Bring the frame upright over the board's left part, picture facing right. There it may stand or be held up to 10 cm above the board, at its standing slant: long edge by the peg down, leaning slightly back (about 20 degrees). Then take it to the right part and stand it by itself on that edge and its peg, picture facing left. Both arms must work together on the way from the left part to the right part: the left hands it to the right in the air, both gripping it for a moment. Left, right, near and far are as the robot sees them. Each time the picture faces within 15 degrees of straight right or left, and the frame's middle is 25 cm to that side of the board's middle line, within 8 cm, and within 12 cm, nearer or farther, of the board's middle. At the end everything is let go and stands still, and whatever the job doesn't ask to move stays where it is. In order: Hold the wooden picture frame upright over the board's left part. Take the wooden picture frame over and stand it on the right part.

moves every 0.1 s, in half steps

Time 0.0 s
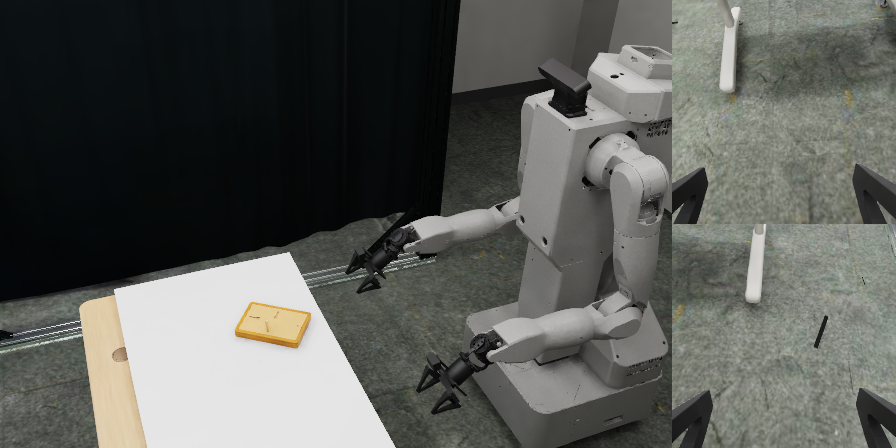C535 R512890733425562477463489592090e656859781 L560888602427560467467511594089e700859663 E500529

R500486500e500486500 L500486500e500486500
R497468503e497472501 L500474500e500472500
R494454504e497460501 L502464501e500460500
R495452502e497454501 L500458500e500456500
R496450500e497454501 L500458500e500454500
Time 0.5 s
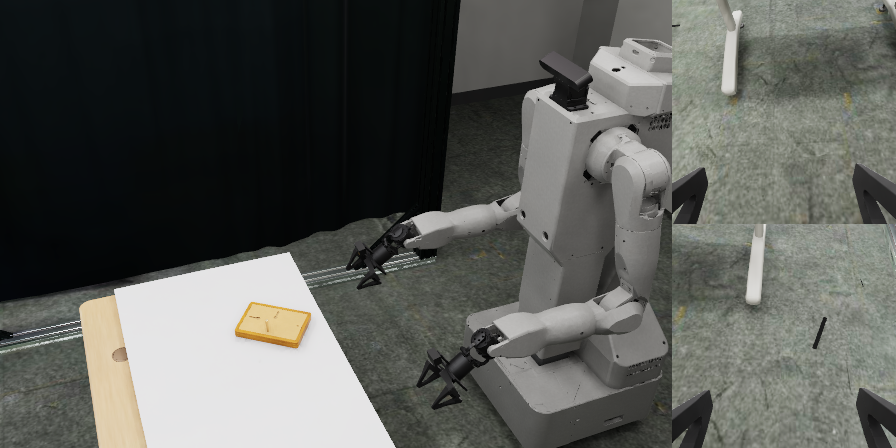C535 R513885733425562477463489592090e656853781 L560882602427560467467511594089e700854663 E500529

R497450501e497454501 L501456498e500454500
R497450501e497454501 L501454498e500454500
R496450500e497454501 L500456500e500454500
R497452501e497454501 L500456500e501454498
R497450503e497454501 L500456500e501454498
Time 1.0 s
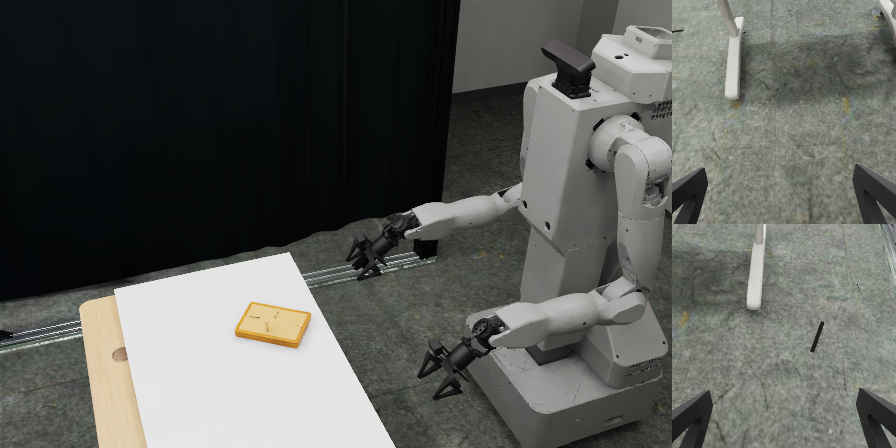C535 R513876733425562477463489592090e656845781 L560873602427560467467511594089e700845663 E500529

R495450502e497454501 L500456500e500454500
R496452500e497454501 L500456500e500454500
R496450500e497454501 L501456498e500454500
R497450501e497454501 L501456498e500454500
R497450503e497454501 L500456500e500456500
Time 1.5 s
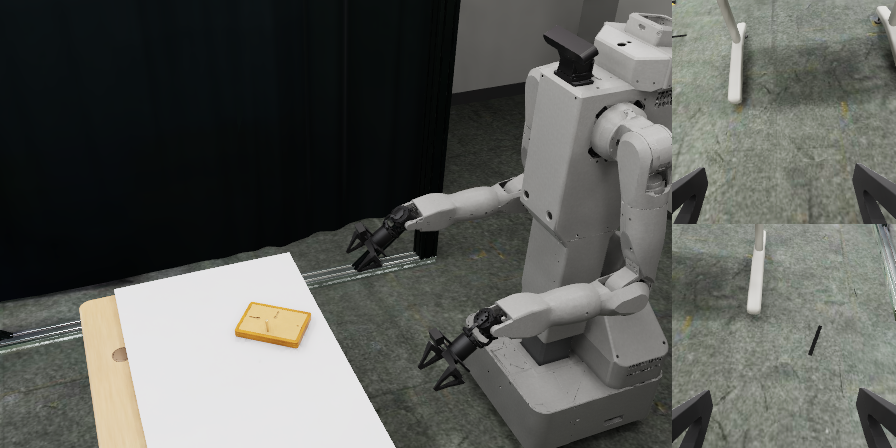C535 R513867733425562477463489592090e656836781 L560865602427560467467511594089e700836663 E500529

R497450503e497456501 L500456500e500456500
R496452500e498454499 L500456500e500454500
R496450500e497454501 L500456500e500454500
R497450501e497454501 L500454500e500454500
R496450500e497454501 L501456498e500454500
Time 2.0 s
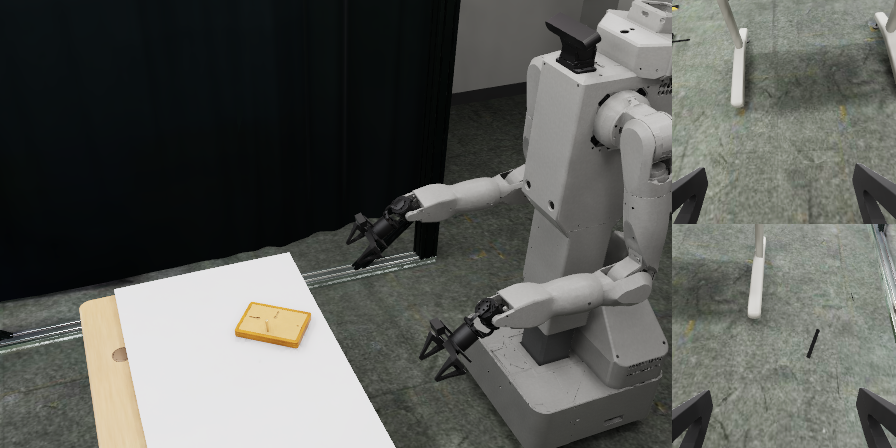C535 R513860733425562477463489592090e656828781 L560857602427560467467511594089e700828663 E500529

R496452500e497454501 L501456498e500454500
R495450502e497454501 L500456500e500454500
R497458503e497462501 L499462502e500462500
R497472501e498476499 L500476500e500476500
R496484500e498488499 L502492501e500488500
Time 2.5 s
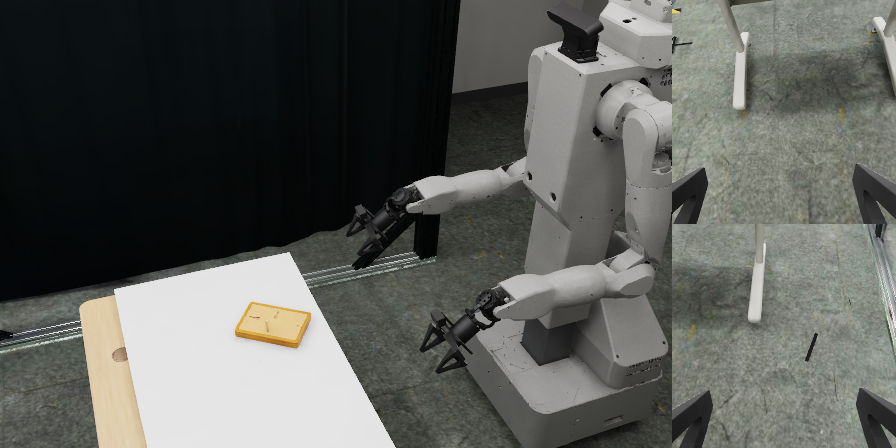C535 R512852733425562477463489592090e656821781 L560850602427560467467511594089e700821663 E500529

R497492501e497490501 L502498501e502490501
R497494503e497492501 Le500492500
R497494503e497492501 L501496498e500492500
R497494501
R497496501
R497496501
R497496501
hold
R500496500
R500496500
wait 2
L499498502500500500475
R500494500 L501496503500500500475
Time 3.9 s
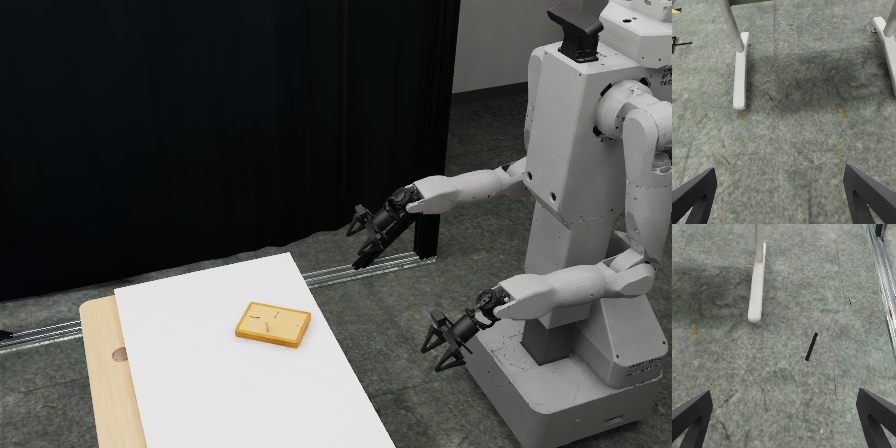C535 R513852733425562477463489592090e656821781 L560849602427560467467511594077e700821663 E500529

R501486498504492501500 L503494508496504500487
R502480494508486501500 L506490513490506503500
R500464494512476502500 L511488521483510504500
R501452492516470504500 L519490529479514505500
R498438489521460506500 L523486535472518506500
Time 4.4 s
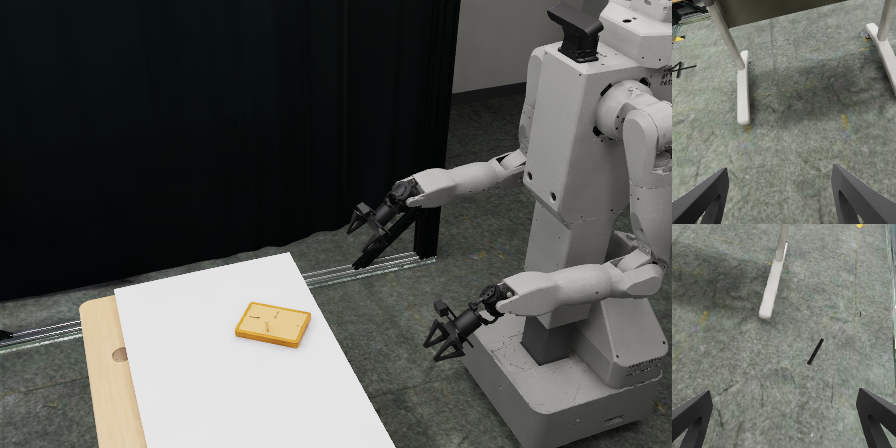C535 R514846730430564469447482583090e650818793 L561846608422553467475521594063e707820661 E500529

R494432487525456507500 L526480538467520507500
R495428481529450507500e401446612 L529480541467520507500
R495424474531444508500e386434613 L530478544467520507500
R492420469533440508500e372420610 L529478543465522508500
R491418467535436509500e361408601 L528480545465522508500
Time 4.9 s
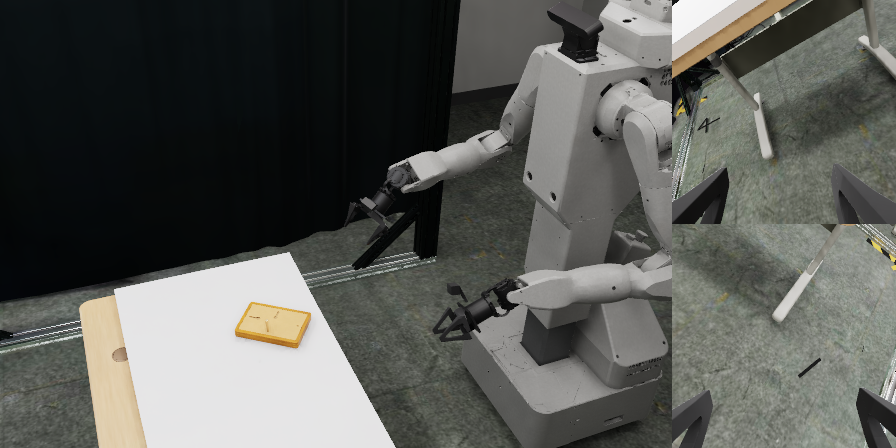C535 R515835724441569457423468555090e633809812 L567840619412537469488547587063e722817654 E500529

R490418464538434508500e353398587 L529480543467522507500
R487416461538430508500e348392573 L529478543467522507500
R482418457537430510500e350390550 L526476544467522509500
R479420454539430511500e354392530 L526476544465522508500
R480424447539428511500e358396508 L525478546466522506500
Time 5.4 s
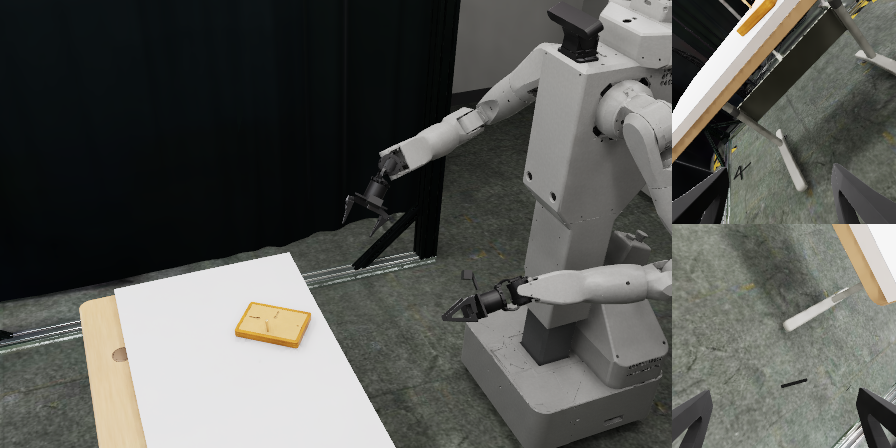C535 R515825715456575451411459518090e612796822 L572836629406523476498568573063e732812646 E500529

R481430443541424509500e359400487 L525478546467522509500
R479432438541424509500e364406469 L526476544467522509500
R479438449535436509500e386420467 L518488526481514504500
R475440448537436510500e389422455 L517486528481514505500
R477448459531448508500e411436459 L510488519486510503500
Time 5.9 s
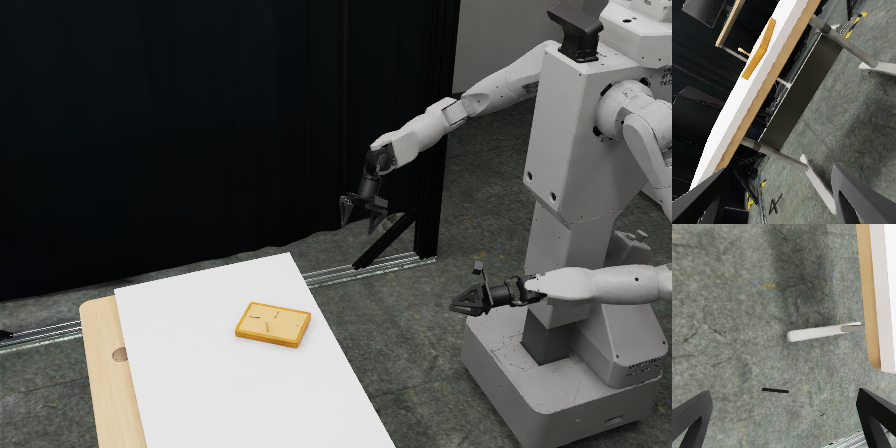C535 R514818705472583452413457476090e593785818 L577831639402513487504585553063e738807637 E500529

R476450450531446508500e412440445 L516484532479514505500
R477456459523458507500e432454453 L512490520486510503500
R478456446523454507500e434456438 L516486530481514505500
R480456428523448507500 L521484540474518505500
R479458419525446507500 L525476552467524509500
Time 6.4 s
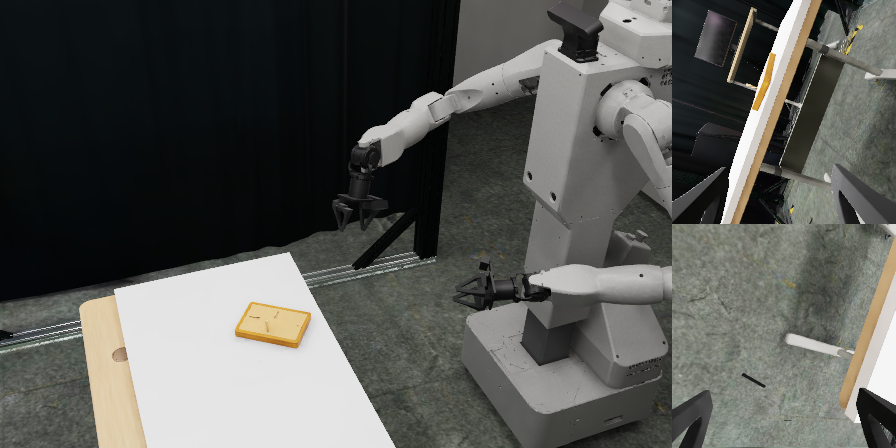C535 R511812696486592462431464438090e579775805 L581827647400506497505593535063e741804631 E500529

R478462412525446507500 L526478544469522508500
R477464408525444507500e439456385 L524478539469520508500
R478466406523446507500 L519480539472518506500
R480468407521448506500 L518482537474518505500
R481474409522452504500 L515484529479514505500
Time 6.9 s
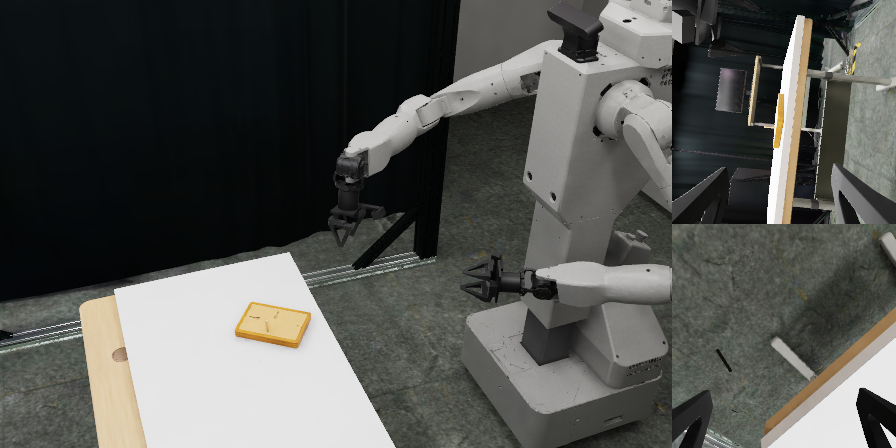C535 R506809677496598479469479407090e566766780 L587824657401502512503599511063e743798622 E500529

R482480414522456504500 L515486523483512506500
R485484417518460505500 L510488519488510504500
R488486420516462504500e481444399 L509490516489508502500
R488490436514468503500e486444413 L505490510491506501500
R485484443512472502500 L503494510495504502500
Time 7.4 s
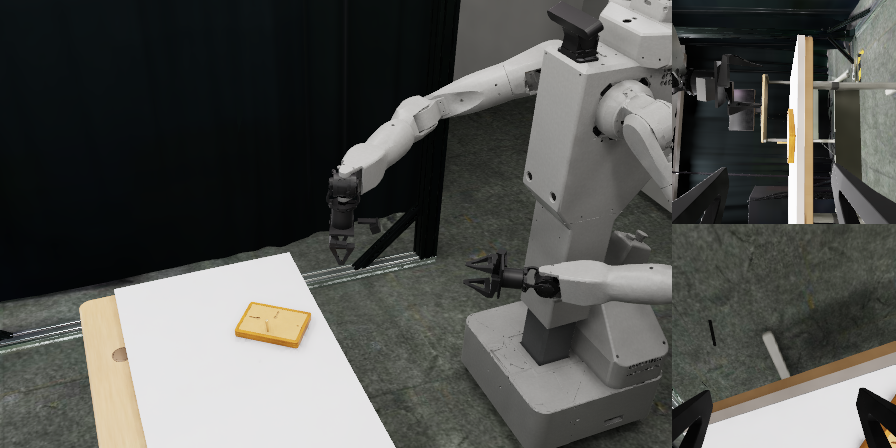C535 R503809662497600496501496400090e562756757 L589821661402501518501600501063e743796618 E500529

R487480450507480503500 L502496505
R492488459507484503500 L500498504
R497494473506488500500e496466464
R502496479504492500500e494466476
R501492487
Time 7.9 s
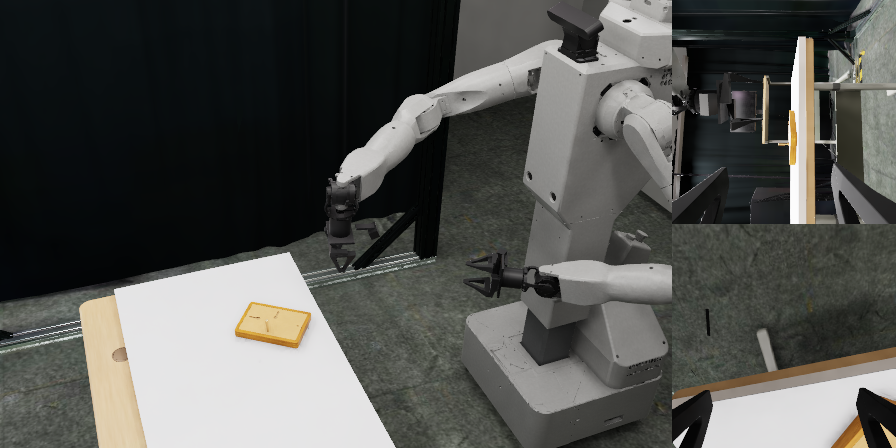C535 R502809655498600501512501401090e562750746 L589821661402500519500600500063e743796618 E500529

R495486492
R497490497
R500494496
R501496496
R502496494
R501496498
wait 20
B505501500
B510501500
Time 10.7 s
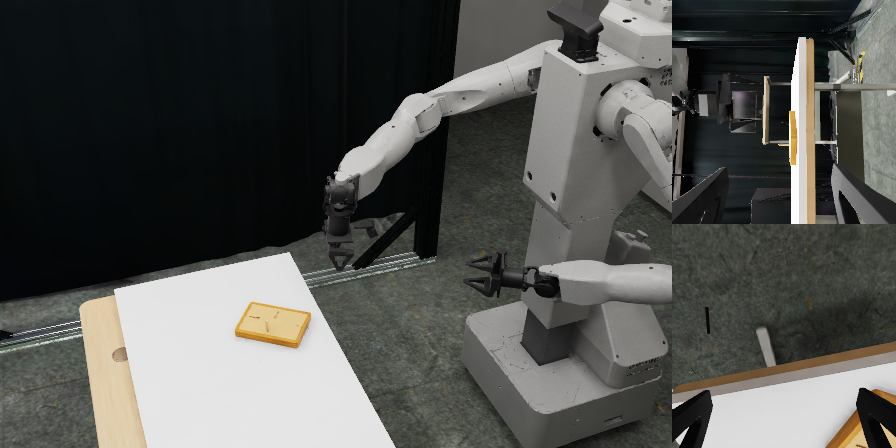C535 R501808655497600501512501401090e561749745 L589821662402500519500600500063e743796618 E500529

B514502500
B518503500
B519504500
B519504500
B519504500
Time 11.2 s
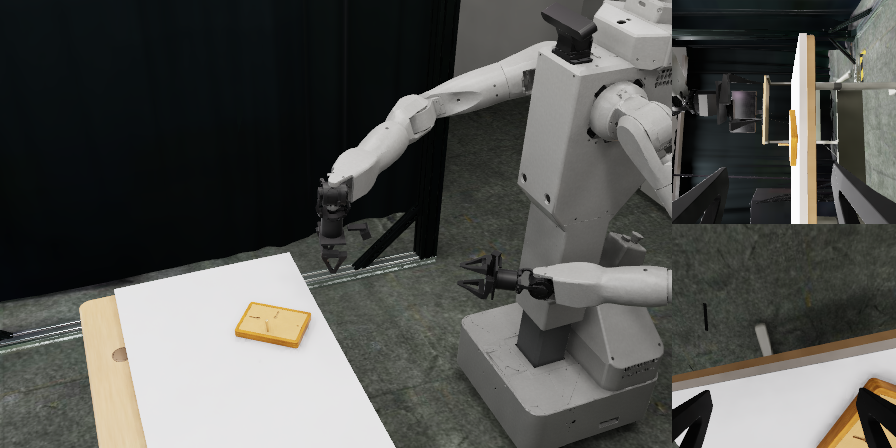C535 R496808652497600501512501401090e557749743 L584821659402500519500600500063e738796616 E500529

B519504500
B519504500
B520504500
B520504500
B520504500
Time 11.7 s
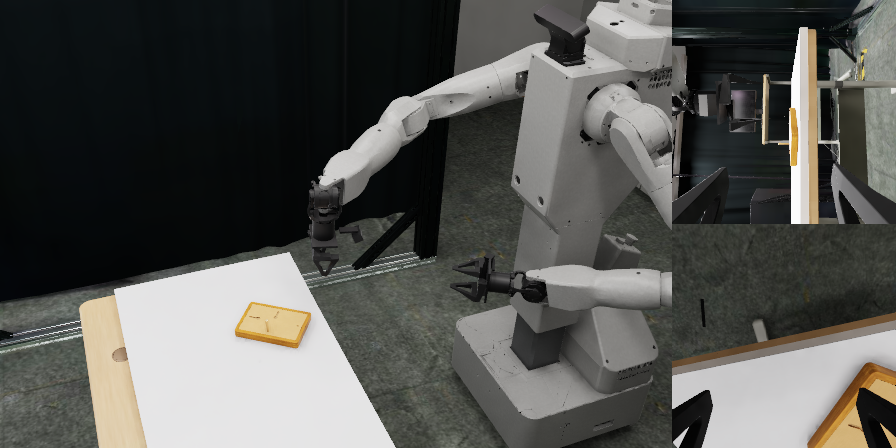C535 R491808649497600501512501401090e551749740 L578821656402500519500600500063e733796612 E500529

B519504500
B519504500
B519504500
B519504500
B519504500
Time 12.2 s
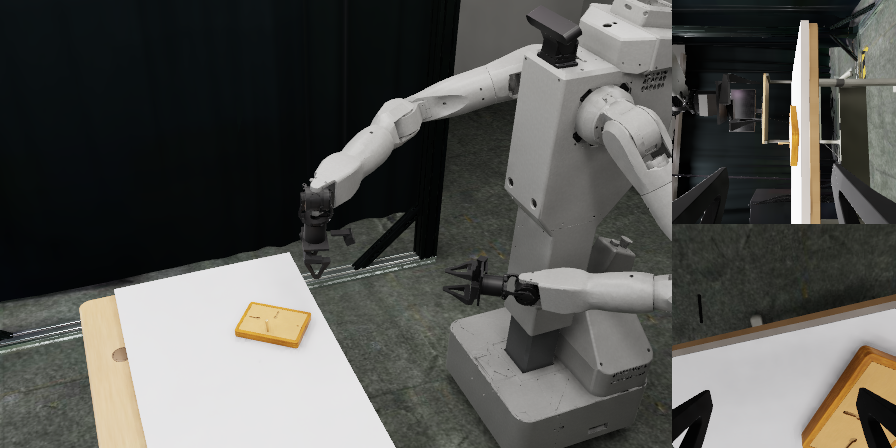C535 R486808646497600501512501401090e546749737 L574821653402500519500600500063e728796610 E500529

B519504500
B519504500
B519504500
B520504500
B520504500
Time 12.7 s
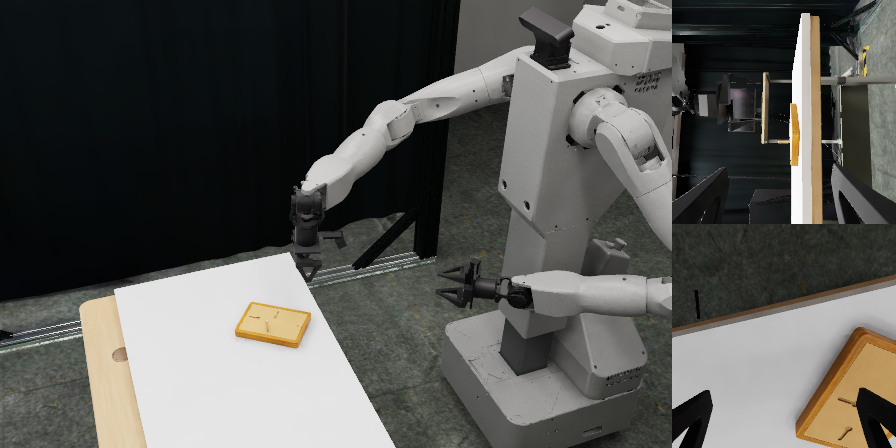C535 R480808643497600501512501401090e541749734 L568821650402500519500600500063e722796606 E500529

B520504500
B519504500
B519504500
B519504500
B519504500
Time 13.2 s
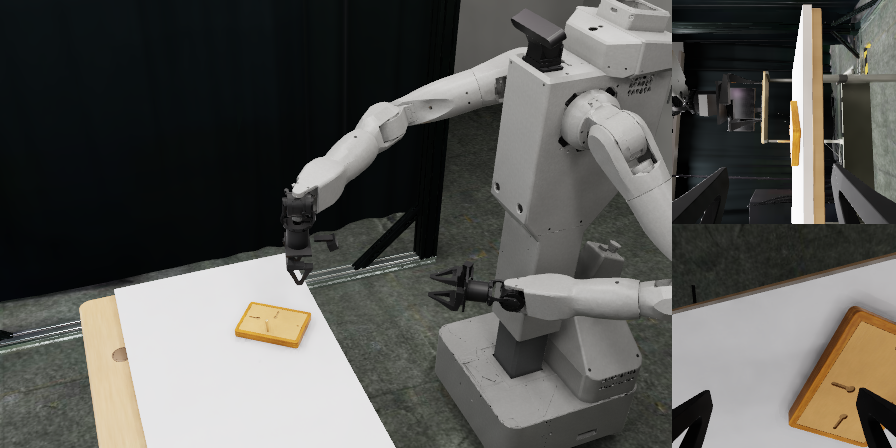C535 R474808640497600501512501401090e535749730 L562821647402500519500600500063e716796603 E500529

B519503500
B519503500
B519504500
B519504500
B520504500
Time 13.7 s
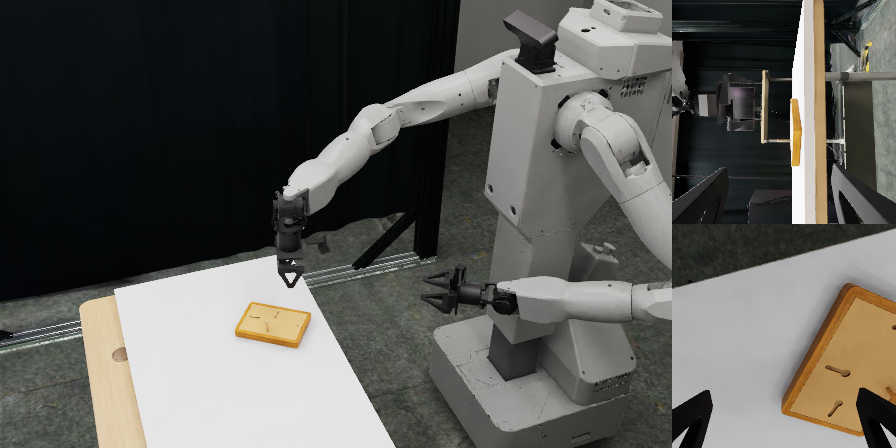C535 R470808637497600501512501401090e530749728 L557821644402500519500600500063e712796600 E500529

B520504500
B520504500
B519504500
B519504500
B519504500
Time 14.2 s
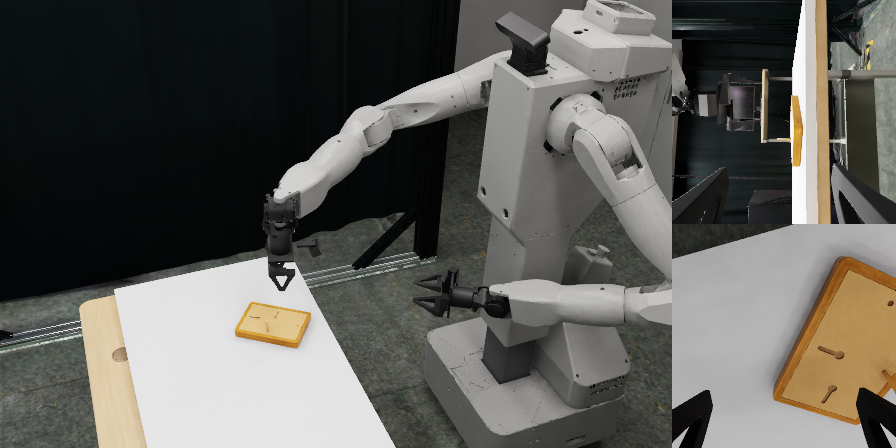C535 R464808634497600501512501401090e525749724 L552821641402500519500600500063e706796597 E500529

B519504500
B519504500
B519504500
B519504500
B519504500
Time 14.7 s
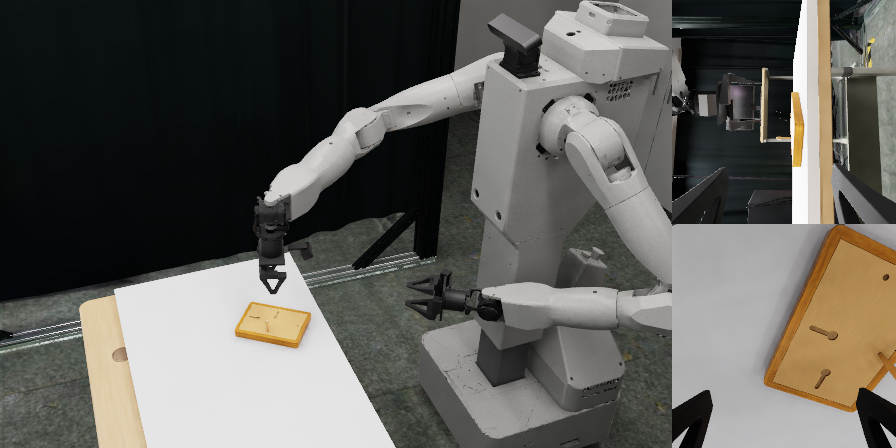C535 R458808631497600501512501401090e519749721 L546821637402500519500600500063e700796594 E500529

B520504500
B520504500
B520504500
B519504500
B519504500
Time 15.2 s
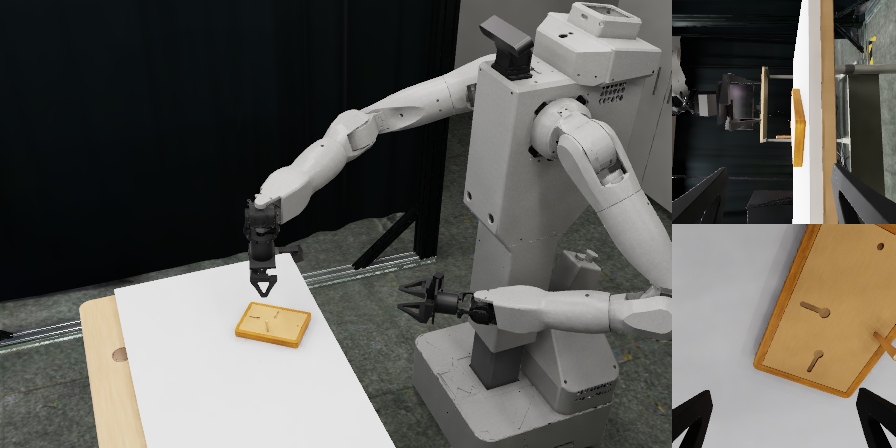C535 R453808627497600501512501401090e513749718 L540821634402500519500600500063e695796590 E500529

B519504500
B519504500
B519504500
B519504500
B519504500
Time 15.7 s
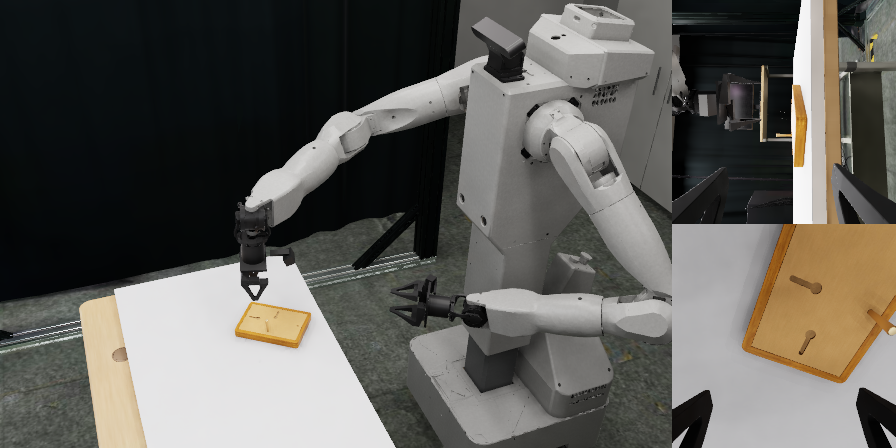C535 R447808624497600501512501401090e508749715 L535821631402500519500600500063e689796587 E500529

B519504500
B520504500
B520504500
B520504500
B519503500
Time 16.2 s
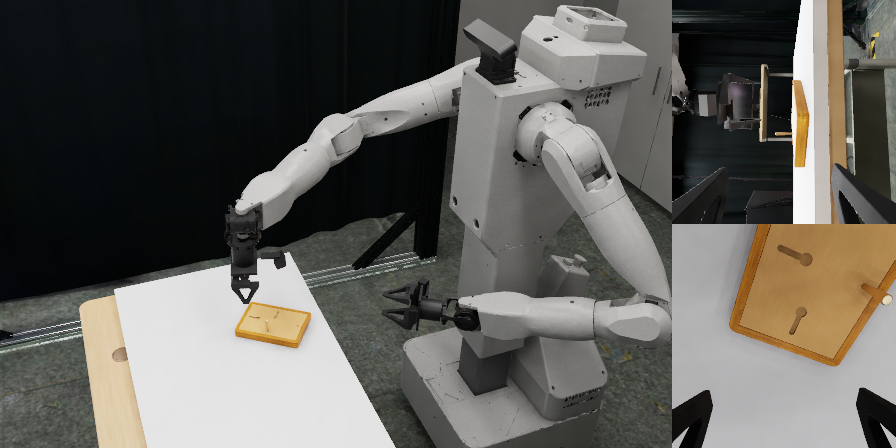C535 R442808621497600501512501401090e503749712 L530821628402500519500600500063e684796584 E500529

B519503500
B514503500
B509502500
B505502500
hold
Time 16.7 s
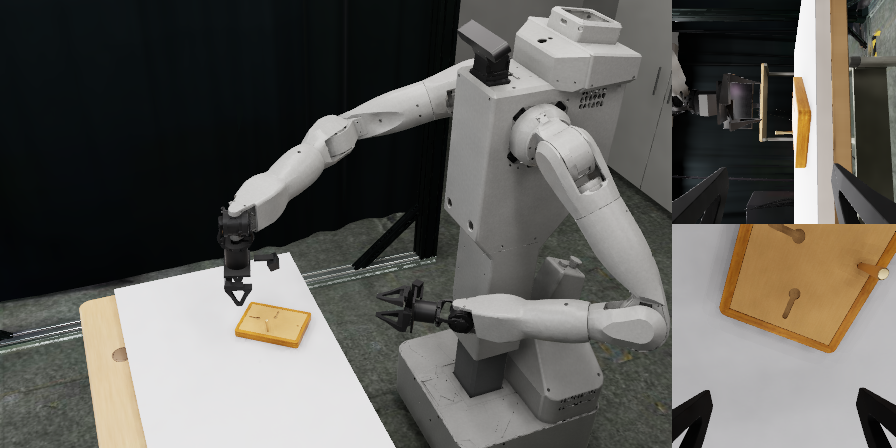C535 R439808619497600501512501401090e499749710 L526821626402500519500600500063e681796582 E500530

hold
hold
E501580
E501580
E500538
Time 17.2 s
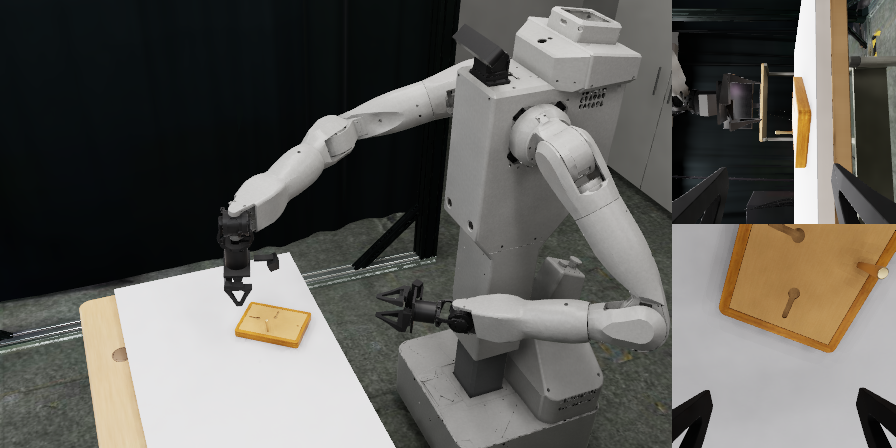C535 R439808619497600501512501401090e499749709 L526821626402500519500600500063e680796582 E500545

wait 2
R499502497
R498508495
R494536487 L498500499
R491560479 L494500498
R498546482e510500468 L494498498
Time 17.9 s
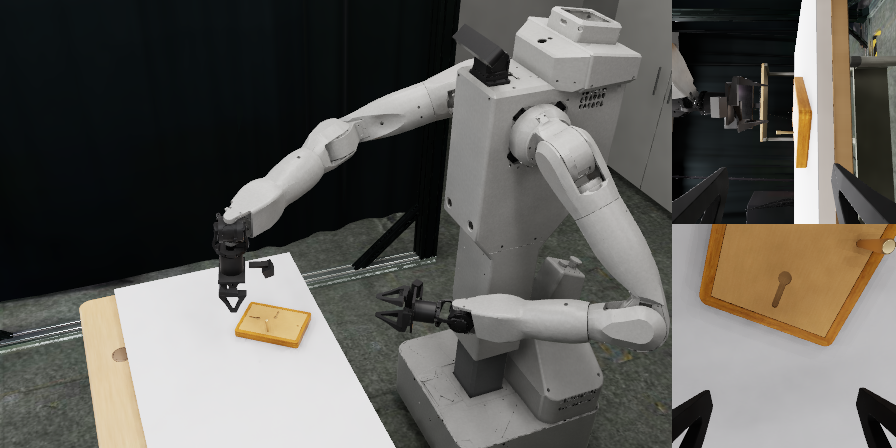C535 R435814617496600499511500401090e501750705 L526821626402500519500600500063e680796582 E500545

R506554485e513504471 L493500497
R498554482 L490504498
R491552490499500502500 L488504498501502498500
R502550490 L485504499
R508544495 L486504497
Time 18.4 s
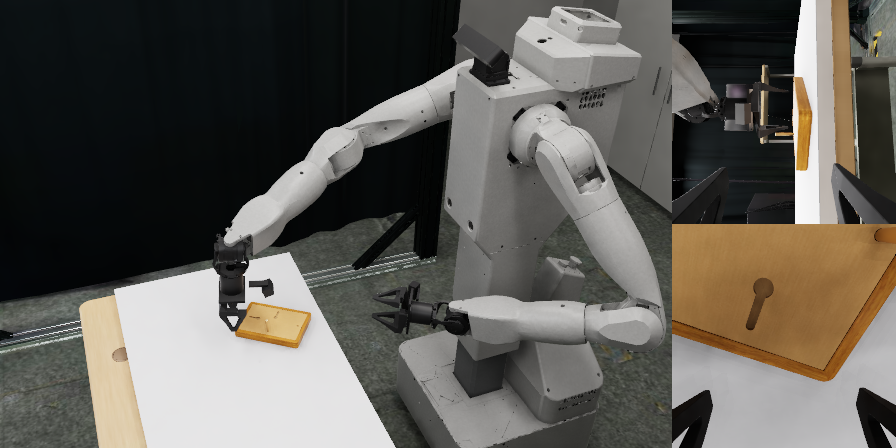C535 R434825614496600498512499401090e504752698 L524821625402500520500600500063e678797582 E500545

R509538499 L486506497
R513526501 L485506499
R514522503 L485506499
R519512505 L485506499
R525508507 L486506497
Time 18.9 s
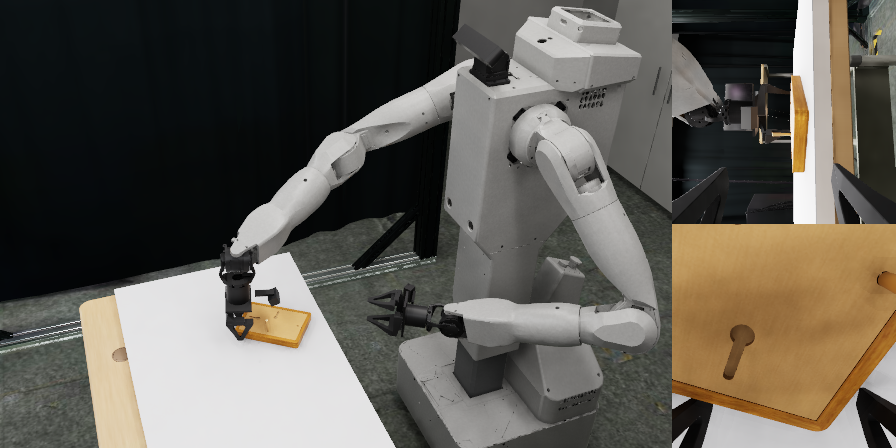C535 R438831612497600498513498401090e506755697 L521823624402500520500600499063e676798583 E500545

R528504515 L486506497500502500500
R533504519e483500549 L486506497
R550506521e483502560 L486506497
R560504523 L485504499
R566506523 L485504501
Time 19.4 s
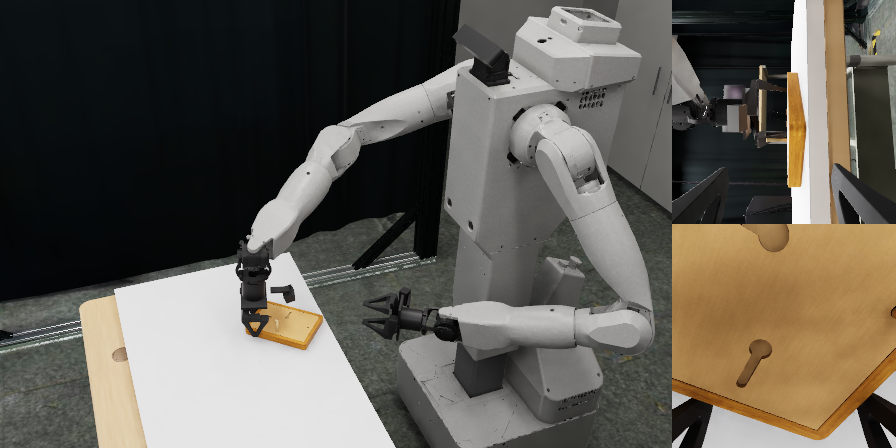C535 R447831615495600498513499401090e502756709 L517825623402500521500600499063e673800583 E500545

R565508525 L485506499
R560506523 L485506499
R556506521 L487506499501502498500
R539506517 L487504499
R522506510 L488502498
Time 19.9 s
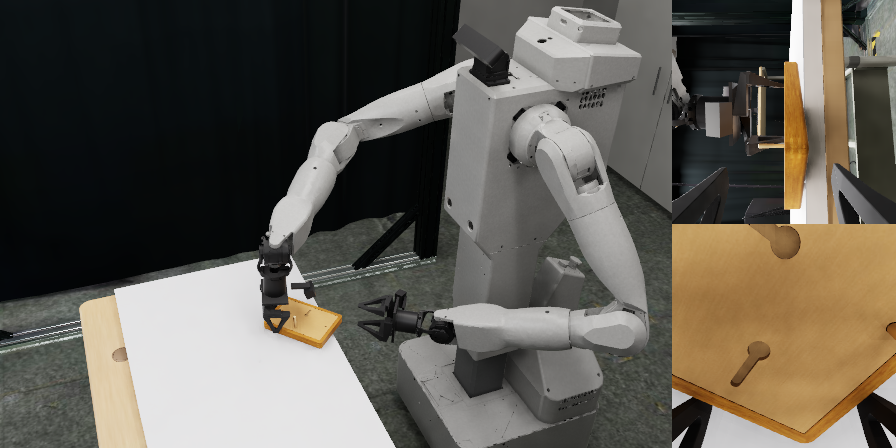C535 R460830619496600498513498401090e501759721 L514826623402500521500600499063e670801584 E500545

R508502507 L490504498
R504494506 L492504499
R500466506502500501500 L494502500
R496438505500500504500 L496500500
R493446502
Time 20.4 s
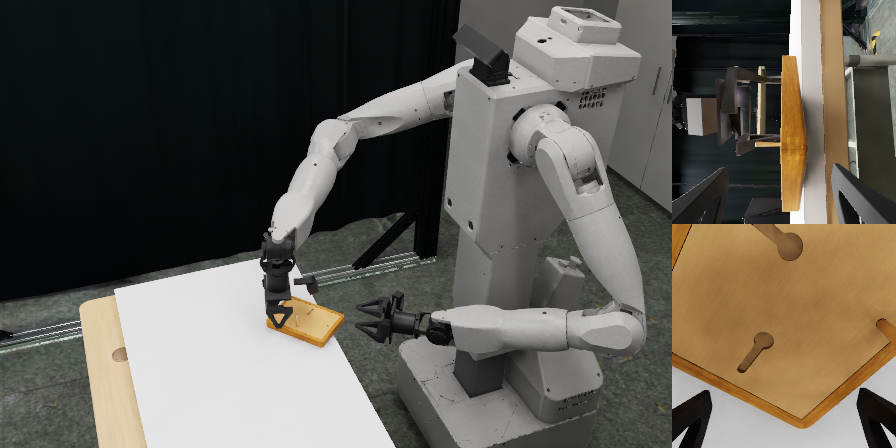C535 R462828620496600500514500401090e500758722 L513827622402500521500600499063e669802584 E500545

R484444498498502510500
R484452502500502511500
R486454503500500511500
R488470504500500506500
R488476504500502506500
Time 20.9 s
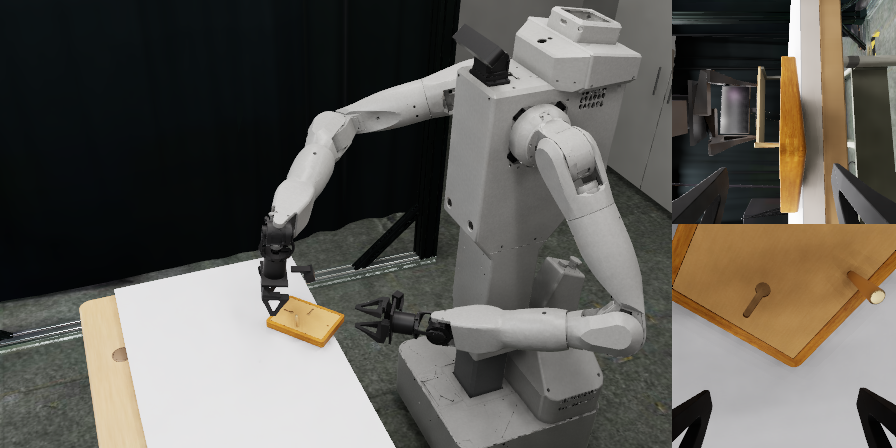C535 R459816619489599497513499401090e498752724 L513827622402500521500600499063e669802584 E500545

R488478504501502509500
R490478503501500509500
R491478501500500506500
R490482503500502506500
R490484505500502506500
